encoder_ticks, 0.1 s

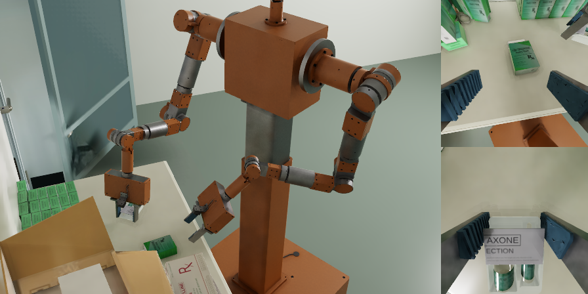R joints 111 -85 -92 -84 10 93 -20, 434 -284 46, 20 8 -98, 39 -92 0, 60. L joints -73 -102 146 -103 34 59 -18, 371 -16 110, 59 -40 -70, -56 -83 0, 82. Torso joints 229. Base. Camera 1227 918 1303, -60 -56 -56, -68 73 0
3308,1086,999,1091,2167,3108,1816,60,1215,886,3713,875,2433,2721,1846,82,229,0,0,2048

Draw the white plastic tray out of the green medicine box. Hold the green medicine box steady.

3296,1103,999,1080,2190,3109,1785,57,1215,904,3716,844,2412,2733,1866,81,229,0,0,2048
